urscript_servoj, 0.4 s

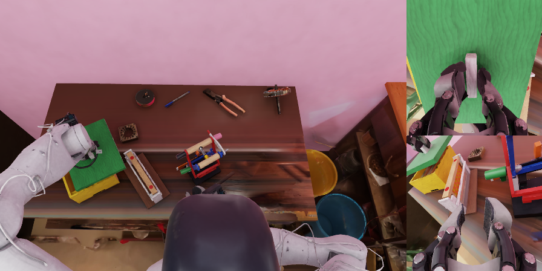R joints -48 -44 4 -129 -18 38 -14, 341 42 127, 72 67 -17, 56 -72 -41, 28. L joints -58 -49 79 -93 -69 31 -28, 491 419 160, 31 16 -94, 46 -89 0, 15. Camera 78 14 1111, 45 -2 -90, -1 -100 1
servoj([-0.8332, -0.7647, 0.0770, -2.2504, -0.3194, 0.6706, -0.2394]) # right
rq_move(196) # right
servoj([-1.0208, -0.8629, 1.3725, -1.6272, -1.1998, 0.5330, -0.4923]) # left
rq_move(223) # left

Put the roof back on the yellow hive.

rq_move(195) # right
servoj([-1.0306, -0.7853, 1.3993, -1.6294, -1.1245, 0.5183, -0.5020]) # left
rq_move(255) # left
